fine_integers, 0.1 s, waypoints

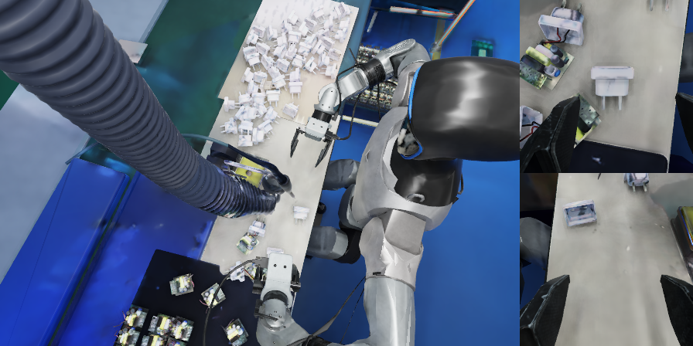R 161 -58 62, 8 84 -53, 99 -11 -2, 64. L 152 227 68, 7 -60 -80, -99 -16 3, 64. Camera 194 236 758, 10 -30 -95, -95 -30 0
16075,-5817,6217,-17123,-15193,-9303,6440,15198,22671,6829,20154,-16897,6401,6411

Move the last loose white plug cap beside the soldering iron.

14162,-2431,4943,-17273,-15212,-9157,7022,15765,23148,7002,20351,-16812,6624,6520
